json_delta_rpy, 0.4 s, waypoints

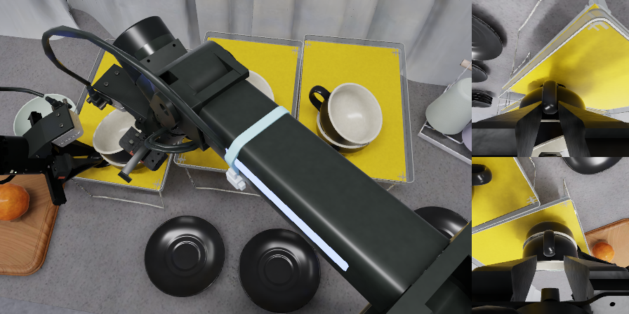R 419 117 263, 26 41 -88, -83 55 1, 34. L 430 238 181, 30 -67 -68, 91 42 -1, 18. Camera 149 -9 752, 43 1 -90, -2 -100 -2

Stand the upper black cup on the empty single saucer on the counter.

{"right": {"position": {"x": 10.0, "y": 13.3, "z": -22.1}}, "left": {"grip": 0.00}}
